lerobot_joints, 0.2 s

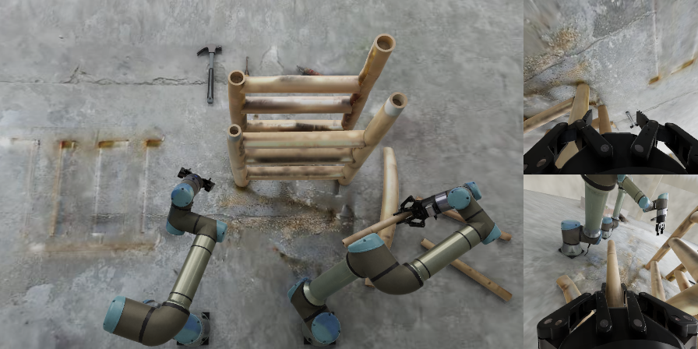R joints 32 -56 55 -37 -76 -9, 429 -579 295, -20 79 -58, 86 42 29, 32. L joints 72 -92 109 -141 -86 12, 607 238 307, 53 -8 -84, 41 89 17, 88. Camera 2 3 2158, 31 -1 -95, 0 -100 1
{"right_j1.pos": 32.3, "right_j2.pos": -55.9, "right_j3.pos": 54.7, "right_j4.pos": -36.7, "right_j5.pos": -75.7, "right_j6.pos": -8.8, "right_grip.pos": 37, "left_j1.pos": 71.9, "left_j2.pos": -91.7, "left_j3.pos": 109.5, "left_j4.pos": -140.8, "left_j5.pos": -85.7, "left_j6.pos": 11.5, "left_grip.pos": 100}

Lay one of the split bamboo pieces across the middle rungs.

{"right_j1.pos": 28.5, "right_j2.pos": -63.4, "right_j3.pos": 63.9, "right_j4.pos": -38.9, "right_j5.pos": -67.5, "right_j6.pos": 0.2, "right_grip.pos": 0, "left_j1.pos": 71.9, "left_j2.pos": -91.7, "left_j3.pos": 109.5, "left_j4.pos": -140.8, "left_j5.pos": -85.7, "left_j6.pos": 11.5, "left_grip.pos": 100}
